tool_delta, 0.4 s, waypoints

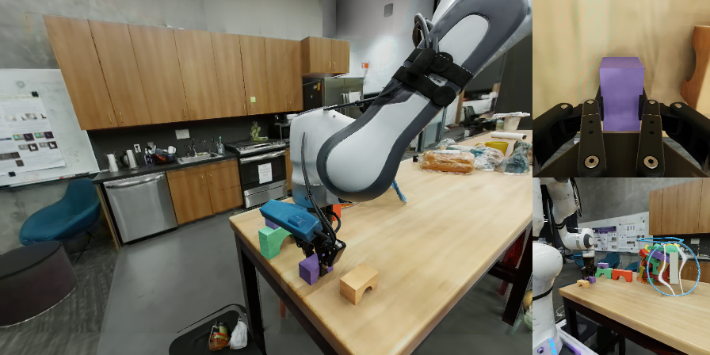R 86 344 397, 1 100 -2, 57 -2 -82, 36. Camera 364, -3 29 96, 100 9 0

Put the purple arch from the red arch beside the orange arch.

R500498503501499500528
